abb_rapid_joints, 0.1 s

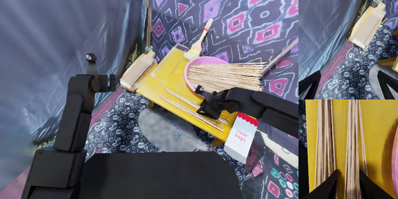R joints -27 49 60 -94 -46 14 47, 477 -212 264, 23 33 -91, 83 -57 0, 35. L joints 9 -11 -7 100 9 8 -65, 579 225 342, 66 0 -75, -1 -100 0, 99. Torso joints 300. Base. Camera 218 26 805, 50 -1 -86, -2 -100 0
T_ROB_R: MoveAbsJ [-27.1,49.3,60.1,-94.2,-45.6,14.1,47.2], vmax, fine, tool0;
T_ROB_R: g_MoveTo 34.7;
T_ROB_L: MoveAbsJ [8.5,-10.5,-7.2,99.8,9.2,8.3,-65.3], vmax, fine, tool0;
T_ROB_L: g_MoveTo 99.2;
Set_torso [300.0];
Set_base [0.0,0.0,0.0];

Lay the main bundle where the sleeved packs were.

T_ROB_R: MoveAbsJ [-27.1,49.3,60.1,-94.5,-45.8,14.1,48.4], vmax, fine, tool0;
T_ROB_R: g_MoveTo 36.4;
T_ROB_L: g_MoveTo 100.0;
